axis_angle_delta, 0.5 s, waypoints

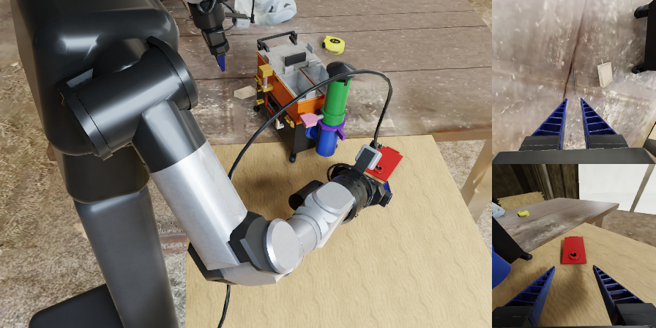R 518 -167 38, 83 43 -36, 44 -90 -7, 76. L 379 370 63, 23 -4 -97, -16 -99 0, 28. Camera -108 -718 895, 32 61 -73, 89 -46 0

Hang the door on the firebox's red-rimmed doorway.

right position: 3.3 1.8 -1.0; rotation: 0.11 -0.43 0.90 0.1; gripper: 7.6
left position: 0.3 -0.4 -2.6; rotation: 0.82 -0.07 0.57 0.1; gripper: 1.6
